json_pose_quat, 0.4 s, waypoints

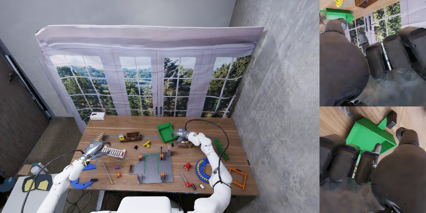R 665 -161 87, 0 11 -99, -97 -24 -3, 40, tips -74 -138 228, -74 -188 229, -35 -148 128, -15 -150 123, 1 -156 117. L 503 326 235, 37 -46 -81, 92 4 40, 28, tips -56 152 219, -57 189 220, -27 155 120, -5 155 118, 13 161 109. Camera -129 -55 1312, 70 1 -71, 1 -100 -1
{"right": {"position": [0.665, -0.161, 0.087], "rotation": [0.044, -0.785, 0.617, 0.033], "gripper": 0.040, "thumb": [-0.074, -0.138, 0.228], "index": [-0.074, -0.188, 0.229], "middle": [-0.035, -0.148, 0.128], "ring": [-0.015, -0.150, 0.123], "little": [0.001, -0.156, 0.117]}, "left": {"position": [0.503, 0.326, 0.235], "rotation": [0.309, 0.694, 0.651, -0.022], "gripper": 0.028, "thumb": [-0.056, 0.152, 0.219], "index": [-0.057, 0.189, 0.220], "middle": [-0.027, 0.155, 0.120], "ring": [-0.005, 0.155, 0.118], "little": [0.013, 0.161, 0.109]}}

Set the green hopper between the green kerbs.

{"right": {"position": [0.666, -0.148, 0.080], "rotation": [-0.014, -0.816, 0.577, -0.024], "gripper": 0.039}, "left": {"position": [0.503, 0.327, 0.235], "rotation": [0.308, 0.693, 0.651, -0.022], "gripper": 0.029}}
